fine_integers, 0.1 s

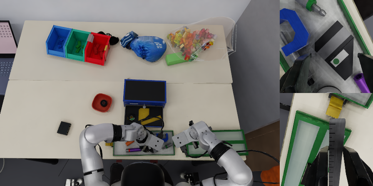R 232 -204 107, 2 0 -100, 91 41 2, 16. L 205 -40 40, -18 -40 -90, -90 43 -2, 55. Camera 63 20 1018, 37 0 -93, 3 -100 2
23205,-20383,10706,16936,26288,195,1570,20477,-4038,3987,14549,-23285,3564,5533

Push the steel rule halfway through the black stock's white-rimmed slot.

23199,-20377,10700,16941,26289,197,0,20062,-4315,3610,14447,-23366,3429,5556
